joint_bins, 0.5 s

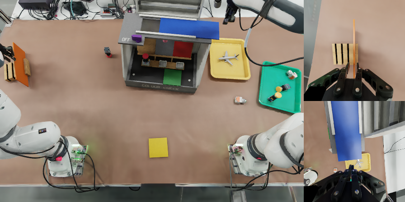R joints 42 -2 -20 -101 -5 103 -57, 541 -328 421, 9 -7 -99, 98 -16 10, 1. L joints 16 29 22 -101 -15 128 25, 530 914 143, 1 1 -100, 33 -94 0, 26. Camera -88 16 1042, 35 1 -94, 0 -100 -1

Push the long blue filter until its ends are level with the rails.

127 128 128 120 128 135 128 2 128 128 128 128 128 128 128 78
